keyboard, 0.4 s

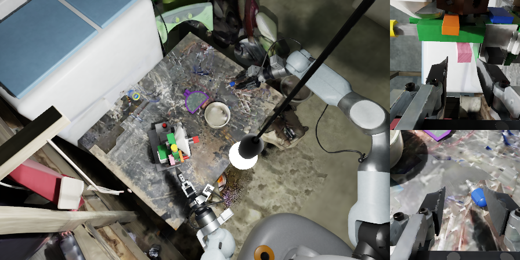R 201 1040 594, -75 66 3, -1 -6 100, 41. L -65 907 157, -53 1 85, 2 100 0, 31. Camera 1099, 0 94 33, 100 0 0

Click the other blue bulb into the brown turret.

R> d10 f6 w12 k2 e2 l1
